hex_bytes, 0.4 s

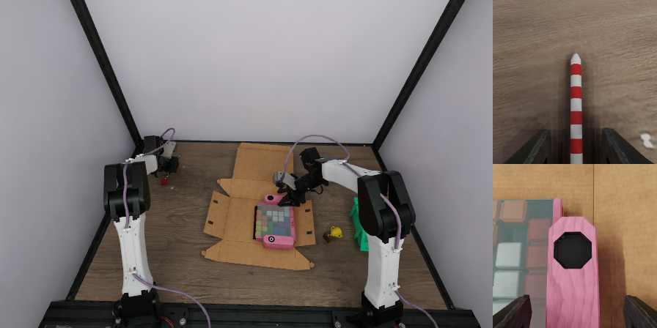R 141 755 526, -63 78 4, 7 1 100, 55. L -314 791 728, 14 74 66, 98 0 -20, 31. Camera 804, 1 73 68, 100 -1 0

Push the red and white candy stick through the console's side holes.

8018037F98008008005CF8017FB801800800800A88
